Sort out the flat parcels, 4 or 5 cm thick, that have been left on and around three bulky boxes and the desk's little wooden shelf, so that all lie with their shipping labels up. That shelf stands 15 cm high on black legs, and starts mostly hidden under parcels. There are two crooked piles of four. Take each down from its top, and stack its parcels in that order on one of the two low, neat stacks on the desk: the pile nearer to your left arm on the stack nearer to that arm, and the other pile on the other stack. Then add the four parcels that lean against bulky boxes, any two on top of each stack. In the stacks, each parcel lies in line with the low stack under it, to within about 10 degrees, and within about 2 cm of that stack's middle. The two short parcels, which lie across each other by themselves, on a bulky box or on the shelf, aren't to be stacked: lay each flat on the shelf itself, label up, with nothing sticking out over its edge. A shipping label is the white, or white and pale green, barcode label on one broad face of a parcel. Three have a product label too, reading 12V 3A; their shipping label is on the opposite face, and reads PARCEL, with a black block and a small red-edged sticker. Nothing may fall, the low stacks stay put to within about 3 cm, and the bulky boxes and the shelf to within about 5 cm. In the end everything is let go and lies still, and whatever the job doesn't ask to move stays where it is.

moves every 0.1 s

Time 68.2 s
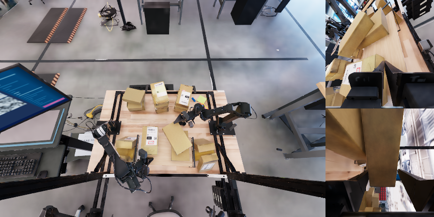C565 R519704314412502452497400500067 L482714259572558539494560420000

R500503500500500500484 L489475500497505505500
R500503500500500500490 L490482512495512510500
R500502500500500500476 L487485531495521514514
R500500500500500500481 L481485544497528516513
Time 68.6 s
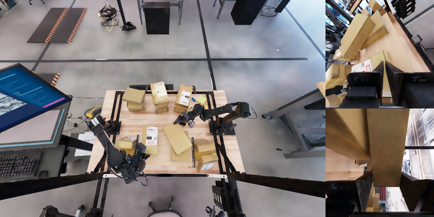C565 R519705314412502452497400500048 L476705267568570521470553421007

R500499500500500500486 L478488557501533511530
R500498500500500501486 L476491563504535506521
R500491500500500501486 L475496565510535497531
R500485500 L474497563514535490520
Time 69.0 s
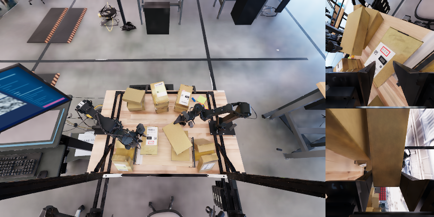C565 R519703314412502452498400500048 L467701293567574495435556448045

R500481500 L476503558521532482530
R499481500 L478506555524529477520
R502486505489501494490 L483518540521523475521
R504491511479503488490 L487527527515519475511
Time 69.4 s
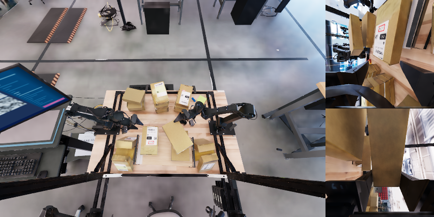C565 R519697315412503453493401509048 L460706312583553484445583492076

R508494519465507481490 L493528512507513478506
R511493524457509477490 L496524505503510482500
R514495529452511476490 L498517501501506487500
R515497530450513477490 L498512501501504491500
